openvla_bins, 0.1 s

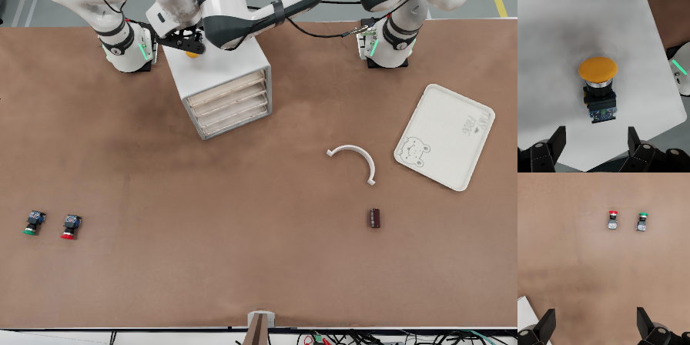R -585 -145 640, 1 36 93, -100 -3 2, 89. L -182 -424 899, -5 -20 98, -97 -21 -9, 70. Camera 1045, -3 -33 -94

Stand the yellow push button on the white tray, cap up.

128 128 128 128 128 128 254 128 129 131 128 128 128 202
